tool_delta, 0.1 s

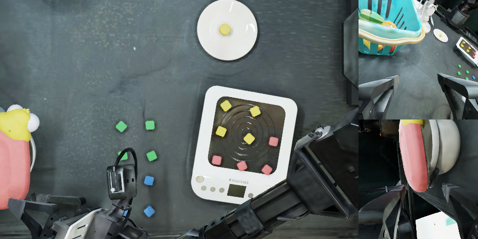R -130 813 -123, -84 34 43, 36 93 -4, 53. L -217 763 160, 84 53 14, 41 -44 -80, 62. Camera 884, 11 99 0, 99 -11 0

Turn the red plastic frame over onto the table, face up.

R503499513500499500481 L500500500
